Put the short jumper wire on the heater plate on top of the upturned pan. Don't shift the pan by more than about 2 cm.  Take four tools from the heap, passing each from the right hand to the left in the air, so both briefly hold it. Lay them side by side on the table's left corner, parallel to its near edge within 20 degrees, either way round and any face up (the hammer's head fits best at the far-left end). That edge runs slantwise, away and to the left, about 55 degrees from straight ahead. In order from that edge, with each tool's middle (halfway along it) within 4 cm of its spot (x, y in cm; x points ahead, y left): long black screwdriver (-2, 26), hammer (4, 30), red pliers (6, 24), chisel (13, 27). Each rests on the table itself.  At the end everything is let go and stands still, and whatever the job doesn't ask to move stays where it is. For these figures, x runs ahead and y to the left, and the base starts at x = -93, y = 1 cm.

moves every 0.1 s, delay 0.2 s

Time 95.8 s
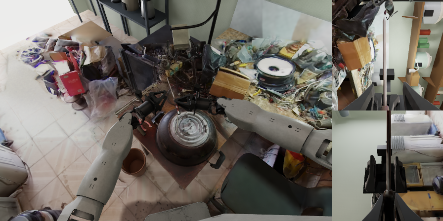C558 R507657362401501515501600500014e628618278 L499656373573500569500400500036e439641230 E488558

L511503503
L511503503
L511502502
L510502503
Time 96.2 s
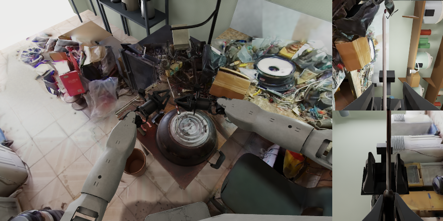C558 R507657362401501515501600500014e628618278 L502656374573500569500400500036e441641231 E488558

L510503503
L510503502
L507503501
L504503501
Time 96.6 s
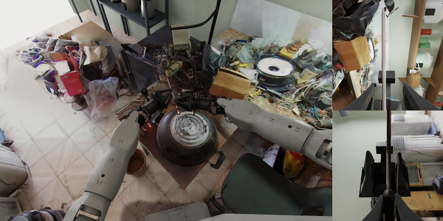C558 R507657362401501515501600500014e628618278 L505656375573500569500400500036e443642232 E488558

L502503501
L502502501
L502502501
hold
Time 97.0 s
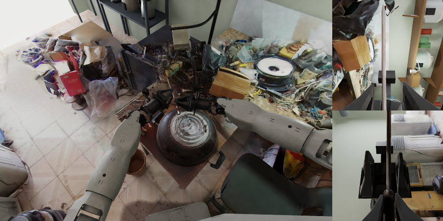C558 R507657362401501515501600500014e628618278 L506656375573500569500400500036e443642232 E488558

hold
hold
hold
L500500500500499501465
L500500500500499501465
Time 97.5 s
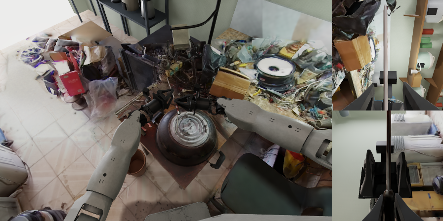C558 R507657362401501515501600500014e628618278 L506656375573501569501400501036e444642233 E488558

L501499499500500500479
L501497499
L500497499
L501498499
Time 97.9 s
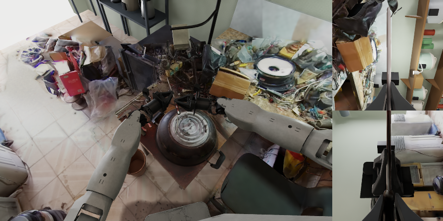C558 R507657362401501515501600500014e628618278 L506657376572502569502400501005e444642233 E488558

L500498500
L500498500
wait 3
R501499501500500500540
R501500500500500500540 L500499499
R504499501500500500540 L493500498
R507500501500500500520 L487502497499500501496
R513500503500500500506 L478506494497498504496
R517499504 L470509492496497507496
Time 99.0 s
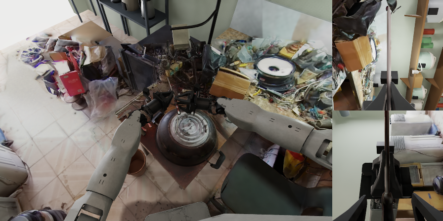C558 R507657362401501514501600500060e629618278 L506656375573502568502400501005e442642231 E488558

R523501505501500498500e509497493 L464514490494496510496
R526502505501501497500e511496492 L461519489493494513496
R518503501 L474511493496496509496
R516507495500500496500 L477513491495496510496
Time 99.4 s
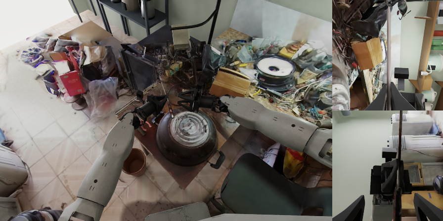C558 R513654366401500515500600502060e631617277 L495662371569517571515401509005e437641227 E488558

R518505495500500494500 L473519490492494514496e491500485
R514502497500500495500 L480509493495496510496e495500489
R518503499501501494500 L478513492494496510496
R519503497502501492500 L472520490492495514496
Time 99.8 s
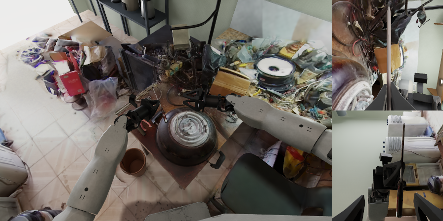C558 R519655364401506515506600502060e635615276 L487666367561531573528405517005e432641222 E488558

R514501496501500494500 L478512493495496510496
R517501498502501494500 L477514492495496511496
R519502497502501492500 L472519490492494515496
R514501497501500494500 L480512493495496510496
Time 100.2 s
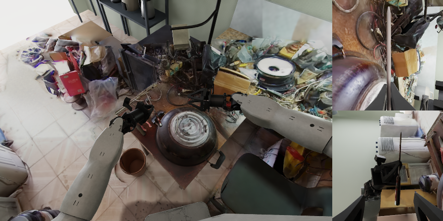C558 R524656364402514516515599504060e640611275 L478673364551547572541413528005e429640219 E488558

R518501498501501493500 L480514493495496510496
R519502498502501491500 L475522491492494514496
R514500497502500494500 L481516493494496511496
R517501499502501494500e510493492 L483517494495496510496e503501498
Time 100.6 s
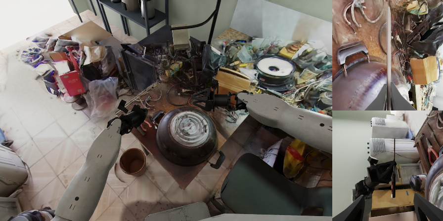C558 R529657363404523517524597506060e644608274 L470680361536562570553425539005e427640217 E488558

R519502498502501492500e512491491 L480524493493495514496e506502500
R514503495501501494500 L486520494494496510496
R516504495501501493500 L488521495494496510496
R519503496502501492500 L482527494492494514496
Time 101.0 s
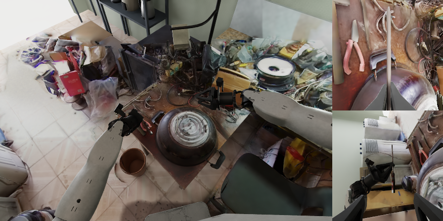C558 R534656363406530519532594509060e649604272 L463687358523572566562437547005e427640216 E488558

R515501496501500494500 L487520497494495510496
R517502498501500493500 L487519498495495510496
R518502497502501492500 L483524496493495514496
R513500497502500494500 L485518499494496511496
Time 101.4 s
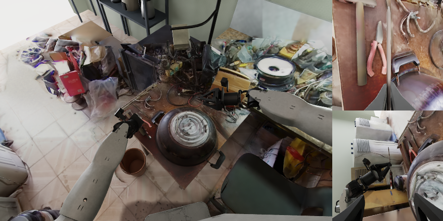C558 R540657363410538521540591510060e652600270 L459696355508580560567451556005e429640218 E488558

R516502497501501494500 L490517499495496509496
R516503497501501493500 L490518499495495510496
R514501496501500494500 L489520499494495511496
R511501498501500496500 L495512500496498506496
